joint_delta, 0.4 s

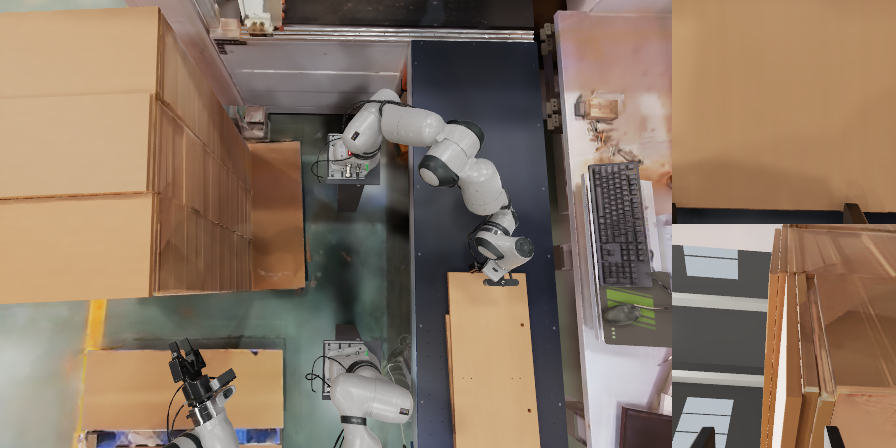R joints 77 -69 93 -113 145 208 14, -569 -285 453, -48 88 -3, 8 0 -100, 60. L joints -38 44 -6 -98 -8 149 53, 499 -50 30, 0 -20 -98, -100 -1 1, 84. Camera -114 -91 1513, 0 15 -99, 100 2 0

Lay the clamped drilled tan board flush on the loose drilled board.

R500500500500500500500501 L517466487415494548529499
